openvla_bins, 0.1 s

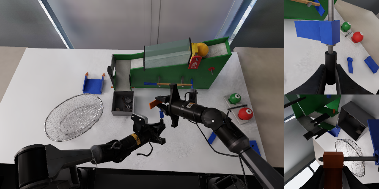R 68 28 657, -66 -19 73, 10 94 33, 23. L 81 134 715, 77 -30 57, 64 22 -74, 14. Camera 875, -2 -46 -89

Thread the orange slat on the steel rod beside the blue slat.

128 129 128 128 128 128 31 128 128 128 128 128 128 0
